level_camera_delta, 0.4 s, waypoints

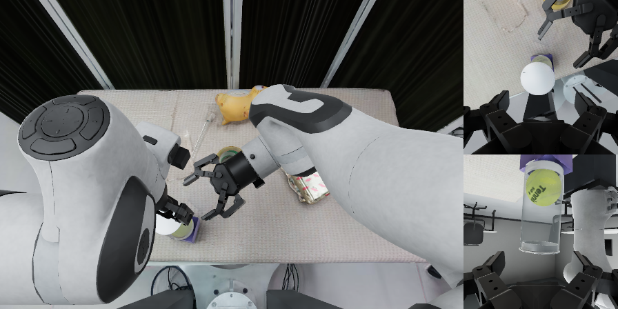R -79 626 144, -83 30 -48, 51 3 -86, 85. L -133 519 106, -1 100 0, 91 1 -41, 85. Camera 848, 1 92 38, 100 -1 0

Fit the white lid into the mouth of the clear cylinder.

R508490496497497497501 L500500500500500500501
